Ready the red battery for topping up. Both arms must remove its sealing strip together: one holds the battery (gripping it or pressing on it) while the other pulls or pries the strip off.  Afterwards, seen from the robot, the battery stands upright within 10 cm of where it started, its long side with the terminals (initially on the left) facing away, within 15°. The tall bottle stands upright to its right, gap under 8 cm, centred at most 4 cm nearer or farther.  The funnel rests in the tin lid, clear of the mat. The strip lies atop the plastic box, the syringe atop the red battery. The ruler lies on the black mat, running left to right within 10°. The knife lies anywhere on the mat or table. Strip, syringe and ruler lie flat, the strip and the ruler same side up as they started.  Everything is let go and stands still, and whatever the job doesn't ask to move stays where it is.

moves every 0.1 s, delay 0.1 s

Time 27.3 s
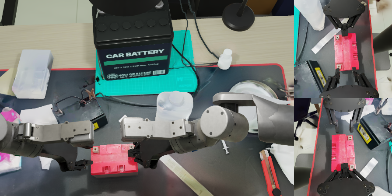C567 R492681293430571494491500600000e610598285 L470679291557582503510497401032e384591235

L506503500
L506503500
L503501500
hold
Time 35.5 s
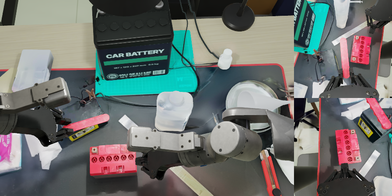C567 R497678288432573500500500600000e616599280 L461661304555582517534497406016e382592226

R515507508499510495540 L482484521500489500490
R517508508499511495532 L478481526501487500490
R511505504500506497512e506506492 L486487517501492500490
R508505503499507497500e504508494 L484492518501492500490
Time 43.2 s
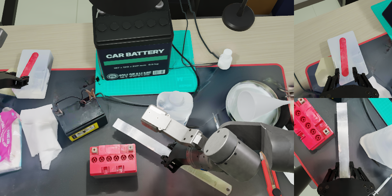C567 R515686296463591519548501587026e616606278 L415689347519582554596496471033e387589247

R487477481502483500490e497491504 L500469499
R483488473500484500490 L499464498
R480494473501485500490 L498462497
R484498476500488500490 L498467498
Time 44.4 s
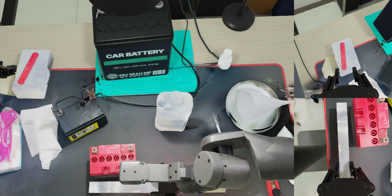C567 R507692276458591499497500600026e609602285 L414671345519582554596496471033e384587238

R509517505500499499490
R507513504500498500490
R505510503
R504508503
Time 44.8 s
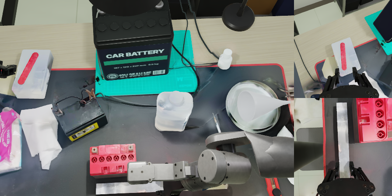C567 R510699278458591497495501600026e610602285 L414671346519582554596497471033e384587238

R503506502
R502506501500499500490
R501507501
R500507501
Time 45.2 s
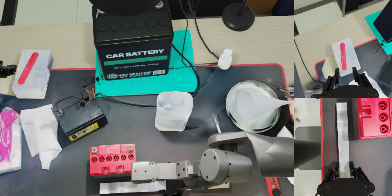C567 R512702278458591497494501600026e610603285 L414671346519582554596497471033e384587238

R499505501
R499502501
hold
hold
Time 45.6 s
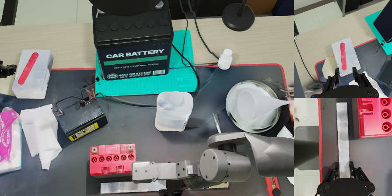C567 R512704279458591497494501600026e609604285 L414671346519582554596497471033e384587238

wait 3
R499499500500500500514
R499499500500500500514
R500499500500500500511
hold
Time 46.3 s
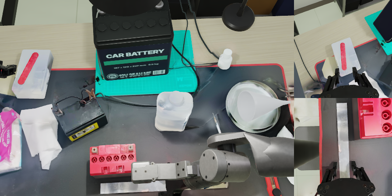C567 R512704278458591497494501600038e609603285 L414671346519582554596497471033e384587238

hold
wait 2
R500489501
R500478501
R500467509501497500500
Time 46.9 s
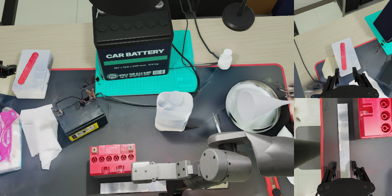C567 R512700278458591496494501600038e610600284 L414671346519582554596497471033e384587238

R502461516501493500500
R504455526502492501520
R506453531502492501520e509470492
R506453534502493500513e507474491
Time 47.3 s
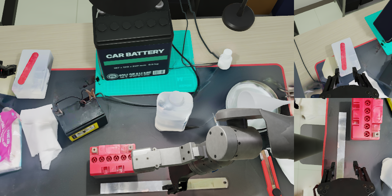C567 R514683285459591490482502598056e613589283 L414671346519582554596497471033e384587238

R506453535502494500500
R506454536503495501500
R507454536503496501500
R508457538502497500500
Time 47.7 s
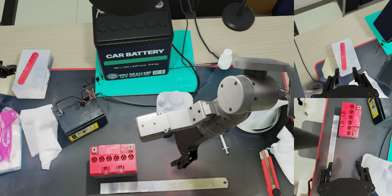C567 R516667295460591487474502596058e614580280 L414671346519582554596497471033e384587238

R508460542502498500500
R507473540e495495503
R506486534e495501505
R503494524500500501500
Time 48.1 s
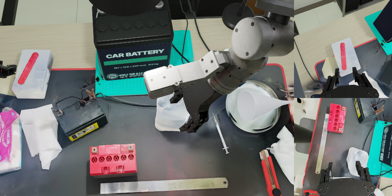C567 R519653310460591488471500596058e613575280 L414671346519582554596497471033e384587238

R503496519
R503497515
R499499511
R495501508
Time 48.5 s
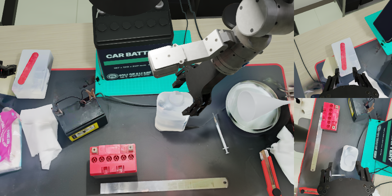C567 R520651318460591488471500596058e611575281 L414671346519582554596497471033e384587238

R494502506
R494501506
R494501505
R494501505
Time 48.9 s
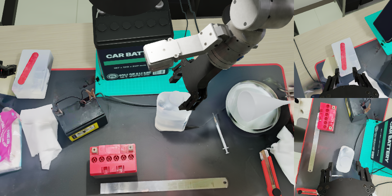C567 R518652321460591488471500596058e608575283 L414671346519582554596497471033e384587238

R495501505
R497500502
R498500500
hold
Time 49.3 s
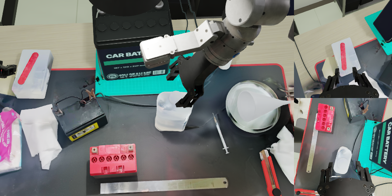C567 R517652322460591488471500596058e607575284 L414671346519582554596497471033e384587238

hold
R500506499
R501510498
R502511497
R502510498
R501506499
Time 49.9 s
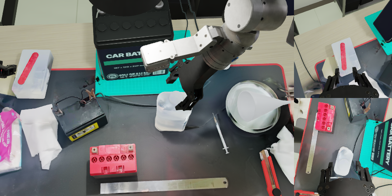C567 R517655321460591488471500596058e607576285 L414671346519582554596497471033e384587238

R501506500
R500507500
R501508500
R500507500
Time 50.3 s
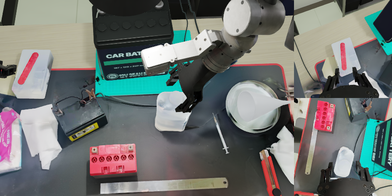C567 R517658321460591488471500596058e607577285 L414671346519582554596497471033e384587238

R500505500500499500460
R500503500500499500460
R500501500500500500467
R500501500500500500483
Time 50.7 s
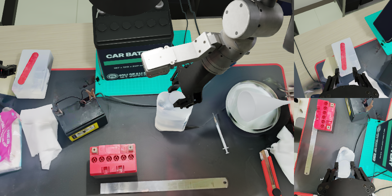C567 R517659321460591487470500596030e607578285 L414671346519582554596497471033e384587238

R501501500500500500483
R501501500500500500483
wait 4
R500494499
R500487498
R499487484500498500490
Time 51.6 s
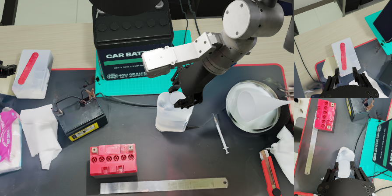C567 R518658320461591487470501595030e608577284 L414671346519582554596497471033e384587238

R497490472501496501490
R497493470500495501490
R497494472500496500490
R497495473501496500490
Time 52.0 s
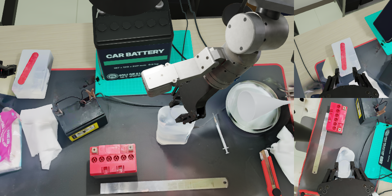C567 R518656310461591485466501594030e611576282 L414671346519582554596497471033e384587238

R497496475501496501490
R498496481501497501490e507505495
R498496489e505505497
R498498491
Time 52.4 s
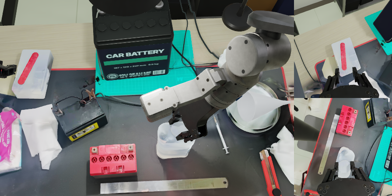C567 R518656301462591483461501592030e614577280 L414671346519582554596497471033e384587238

R498500491500499501490
R498501491
R498501493500498500490
R499500495
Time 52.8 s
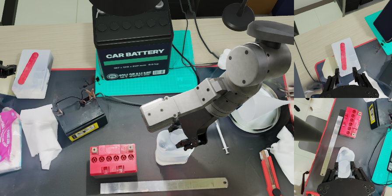C567 R518657297462591483460501592030e615578279 L414671346519582554596497471033e384587238

R499502497
R499504499
R499505501
R498502501
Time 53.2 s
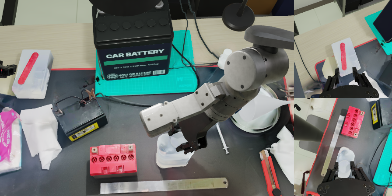C567 R518658296463591482459501591030e615578279 L414671346519582554596497471033e384587238

hold
hold
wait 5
R500499500500500501527
R500499500500500501527
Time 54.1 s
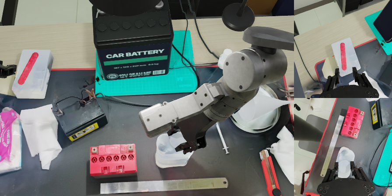C567 R517659296462591482459500591036e614578280 L414671346519582554596497471033e384587238

R501500500500501500521
R501501499500500499505
R501501499
R502501499
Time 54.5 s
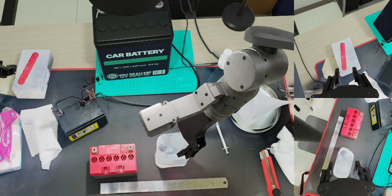C567 R517658296461591482459500591056e615578279 L414671346519582554596497471033e384587238

R502501500
R502490500
R502478500
R509483507501494499500
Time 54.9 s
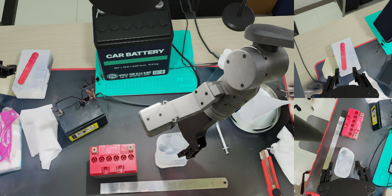C567 R517656296462591482458501591056e614577279 L414671346519582554596497471033e384587238

R517494512502487498500
R521505514502484497464
R522510514502482496464
R523514513502482496476
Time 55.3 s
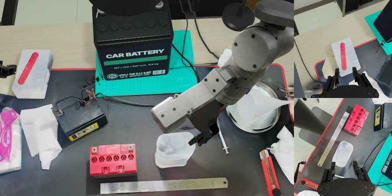C567 R523653300468592477440499580036e613575279 L414671346519582554596497471033e384587238

R522516512502482497494
R522519510501483497500e490494507
R521521509502483497500e488492507
R522523510503482496500
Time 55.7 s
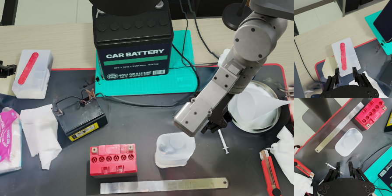C567 R531660305478594473421499561021e610574282 L414671346519582554596497471033e384587238

R521525508502482497500
R521527505502482497500
R520528504503482498500e490498506
R518528503502482498500e489496506
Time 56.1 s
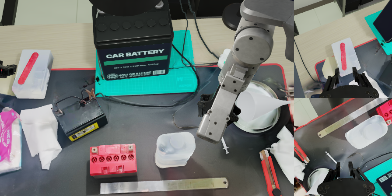C567 R539670309488596473407499536021e607575285 L414671346519582554596497471033e384587238

R521526504503482497500
R518525503503483498500
R516524501502483499500
R515523501502482499500
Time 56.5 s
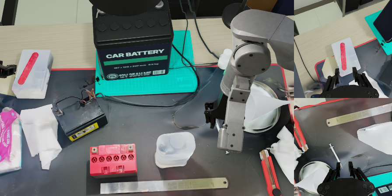C567 R546680311497597476400499510021e604576287 L414671346519582554596497471033e384587238

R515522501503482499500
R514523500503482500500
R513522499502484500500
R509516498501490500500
